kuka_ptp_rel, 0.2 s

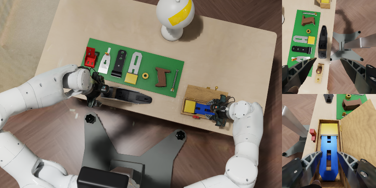R joints -12 -30 -25 -55 39 -24 61, 430 -363 37, 6 50 -86, 100 0 7, 50. L joints -42 -45 52 -111 -65 33 -42, 376 137 202, 2 -25 -97, -100 -6 -1, 70. Camera 163 -93 1413, 20 5 -98, 20 -98 -1

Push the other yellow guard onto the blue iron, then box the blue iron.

R: GRIP(62.9)
L: GRIP(71.4)
